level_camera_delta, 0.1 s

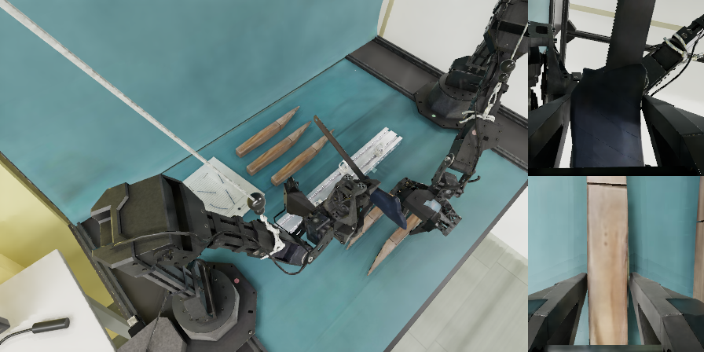R 350 761 367, -26 94 -23, -67 0 75, 27. L 220 596 366, 75 9 65, -5 -98 20, 45. Camera 792, 0 83 56, 100 0 0

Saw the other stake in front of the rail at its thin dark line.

R501510501501500500473 L500501500500500500455
